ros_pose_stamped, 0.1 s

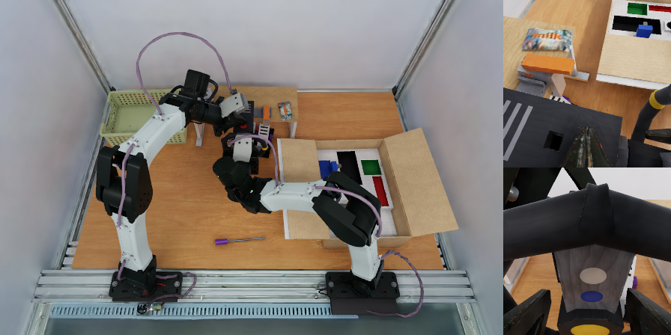R 371 36 171, 97 -3 -23, -3 -100 1, 54. L 429 33 210, 19 -80 -57, -98 -22 -3, 0. Camera -167 3 961, 50 0 -86, 0 -100 0
right_pose: {position: {x: 0.3713, y: 0.0356, z: 0.1705}, orientation: {x: 0.785, y: -0.009, z: 0.619, w: 0.011}}
right_gripper: {position: 0.0544}
left_pose: {position: {x: 0.4285, y: 0.0333, z: 0.2104}, orientation: {x: 0.687, y: -0.561, z: 0.368, w: 0.278}}
left_gripper: {position: 0.0000}

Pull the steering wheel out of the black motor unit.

right_pose: {position: {x: 0.3713, y: 0.0357, z: 0.1706}, orientation: {x: 0.785, y: -0.009, z: 0.620, w: 0.010}}
right_gripper: {position: 0.0513}
left_pose: {position: {x: 0.4259, y: 0.0390, z: 0.1968}, orientation: {x: 0.705, y: -0.555, z: 0.345, w: 0.274}}
